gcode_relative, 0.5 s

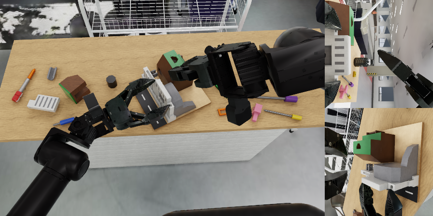R 526 -12 287, 57 40 -72, -52 85 7, 30. L 502 33 206, 42 -91 6, -91 -42 -1, 87. Camera 136 55 827, 45 -2 -89, -5 -100 0

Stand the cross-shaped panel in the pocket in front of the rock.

T1 G91 G1 X0.0 Y0.0 Z0.0 A0.0 B0.0 C0.0 S30.4
T2 G91 G1 X-18.8 Y41.1 Z-3.6 A0.9 B0.6 C0.3 S87.9
